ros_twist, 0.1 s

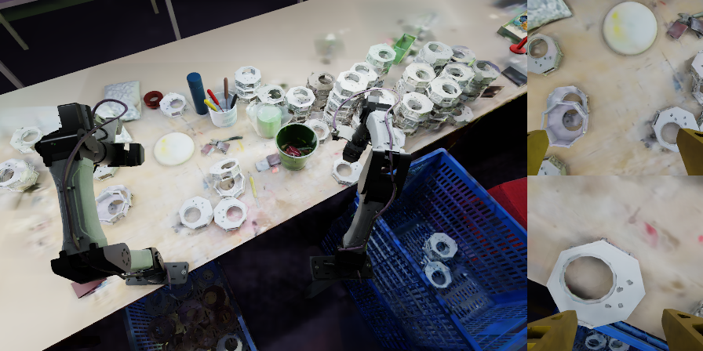R 401 -390 119, 10 5 -99, 86 -50 6, 60. L 272 361 316, 49 3 -87, 2 -100 -2, 94. Camera -183 -30 979, 50 -2 -87, -4 -100 1

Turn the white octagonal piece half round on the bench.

right_twist: {linear: {x: 0.014, y: -0.006, z: -0.042}, angular: {x: -0.05, y: 0.09, z: 0.13}}
right_gripper: {position: 0.060}
left_twist: {linear: {x: 0.000, y: 0.000, z: 0.000}, angular: {x: 0.00, y: 0.00, z: 0.00}}
left_gripper: {position: 0.094}
